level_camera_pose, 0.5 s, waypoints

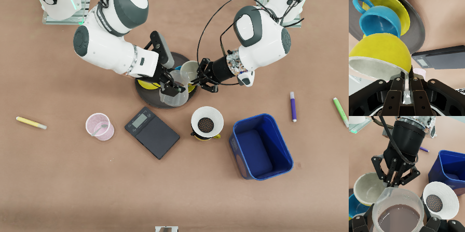R 14 779 385, 67 74 8, 30 -18 -94, 74. L 75 874 428, -66 75 0, 25 21 -95, 7. Camera 1038, 0 95 32, 100 0 0
R504695346567574508530482406074 L519719357434575500525521405007

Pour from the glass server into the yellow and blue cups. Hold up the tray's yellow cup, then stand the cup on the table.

R509694357534588467543454422034 L519719357434575500525521405000
